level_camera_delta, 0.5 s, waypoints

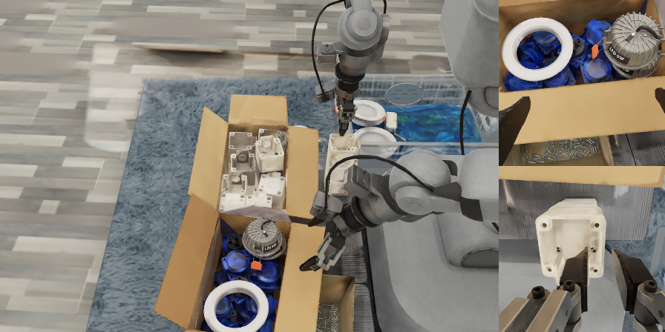R 225 968 1015, 1 100 0, 1 0 100, 23. L 101 915 622, -55 83 12, 22 1 98, 100. Camera 1160, -1 74 68, 100 1 0

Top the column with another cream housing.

R450479486500432500501
